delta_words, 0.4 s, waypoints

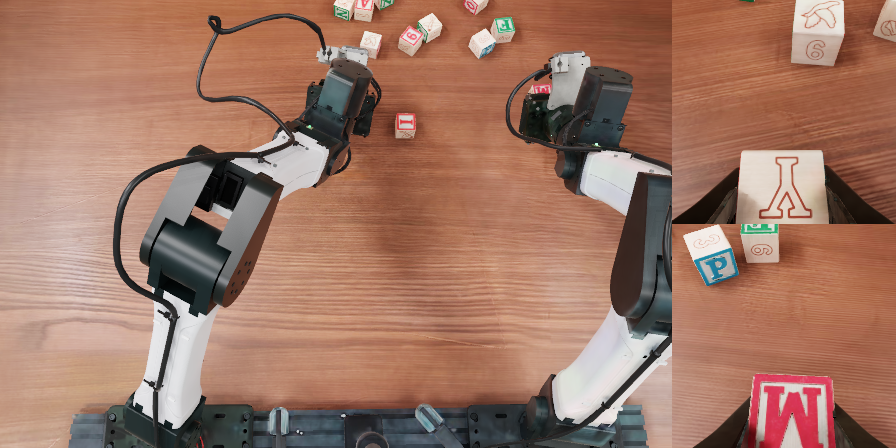R 319 831 467, -7 64 77, 100 1 8, 29. L 14 851 493, 14 64 76, 98 1 -20, 29. Camera 877, 0 95 30, 100 0 0

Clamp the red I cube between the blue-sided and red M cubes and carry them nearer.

R left 41 up 15 near 19 tipaway 1 ccw 23 close 11 L right 8 up 30 near 20 tipaway 1 cw 21 tipright 1 close 11
